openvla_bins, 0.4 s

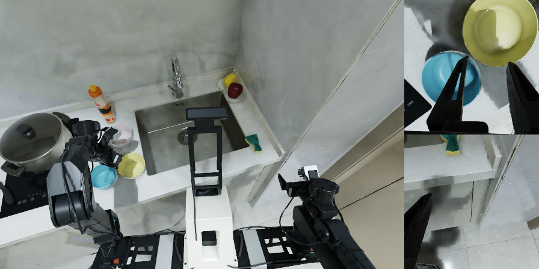R 339 151 821, -8 -45 89, 99 -10 4, 101. L -336 87 857, 8 20 98, 91 38 -15, 35. Camera 1131, 0 -54 -84

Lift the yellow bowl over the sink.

128 128 128 128 128 128 255 109 126 175 78 165 137 86
